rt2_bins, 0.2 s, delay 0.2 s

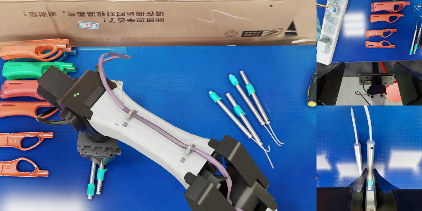R 244 114 17, 3 2 -100, -2 -100 -2, 8. L 273 356 317, 46 1 -89, 1 -100 0, 87. Camera 52 -9 817, 36 2 -93, 5 -100 0

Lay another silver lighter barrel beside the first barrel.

0 128 128 128 128 128 128 255 128 128 128 128 128 128 0
